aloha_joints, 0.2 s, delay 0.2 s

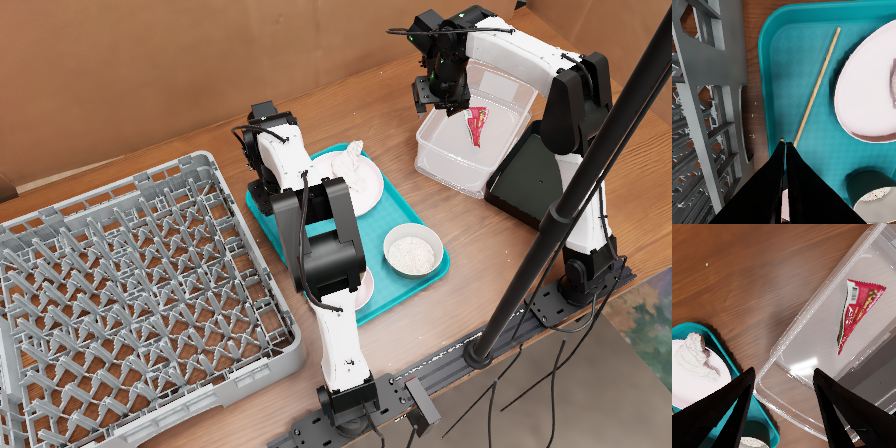R joints 9 122 113 -74 5 30, 447 -200 139, 15 -8 -99, -36 -93 2, 56. L joints -8 112 92 -64 -2 -11, 392 192 107, 10 1 -100, 2 -100 0, 4. Camera -155 363 941, 47 -25 -84, -47 -88 0
[-0.146, 1.960, 1.599, -1.110, -0.033, -0.192, 0.04, 0.155, 2.133, 1.976, -1.293, 0.093, 0.525, 0.60]

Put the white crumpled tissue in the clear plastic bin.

[-0.154, 1.861, 1.519, -1.129, -0.033, -0.191, 0.13, 0.271, 2.121, 1.985, -1.259, 0.090, 0.476, 0.68]
